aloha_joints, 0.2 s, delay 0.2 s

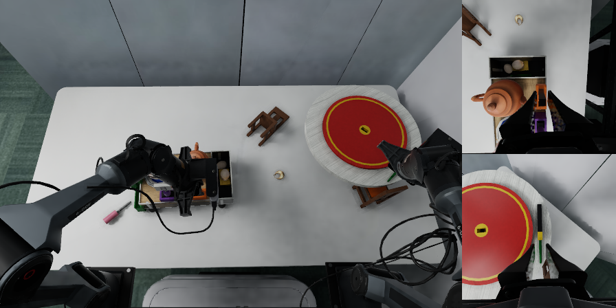R joints -12 75 -45 -24 45 49, 262 -429 169, 30 -32 -90, -74 -68 0, 20. L joints -33 90 -54 -19 47 65, 223 82 139, 1 -32 -95, -100 -5 0, 22. Camera 2 12 837, 41 -2 -91, -1 -100 1
[-0.581, 1.564, -0.936, -0.338, 0.820, 1.126, 0.22, -0.205, 1.305, -0.787, -0.418, 0.790, 0.858, 0.20]

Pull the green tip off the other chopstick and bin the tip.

[-0.581, 1.564, -0.936, -0.338, 0.820, 1.126, 0.22, -0.210, 1.344, -0.716, -0.462, 0.688, 0.907, 0.21]
